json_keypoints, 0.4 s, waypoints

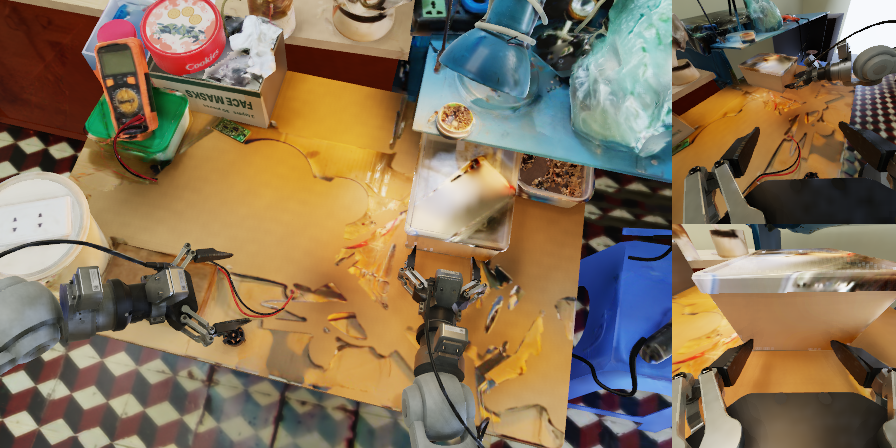R 621 -208 28, 92 5 -39, 5 -100 0, 100. L 441 88 164, 46 -73 -50, -85 -53 0, 100. Camera 244 -103 992, 37 9 -93, 24 -97 0
{"right": {"points": [510.9, -213.0, 75.1, 618.4, -147.4, 28.5, 624.2, -267.7, 28.2]}, "left": {"points": [385.6, 176.6, 223.4, 390.2, 56.5, 163.6, 492.2, 120.4, 164.1]}}

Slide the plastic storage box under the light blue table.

{"right": {"points": [572.8, -212.4, 77.0, 680.5, -146.7, 31.2, 686.4, -266.9, 30.7]}, "left": {"points": [385.6, 176.6, 223.4, 390.2, 56.4, 163.6, 492.2, 120.4, 164.1]}}
